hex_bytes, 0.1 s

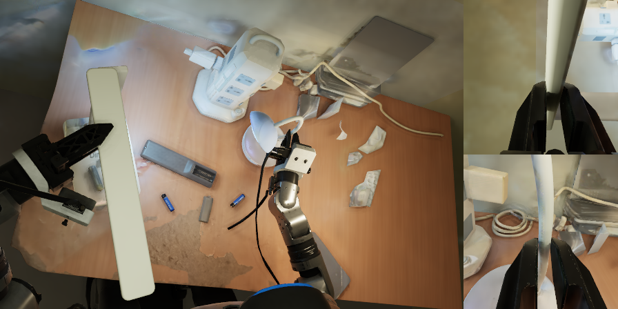R 441 734 261, 22 13 97, 97 -17 -20, 9. L 21 499 150, 78 2 62, -2 100 -1, 10. Camera 867, 36 90 24, 93 -37 0

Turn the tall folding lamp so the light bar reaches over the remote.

8008008008008008007B47F580F80F7FA7D07FFFFF
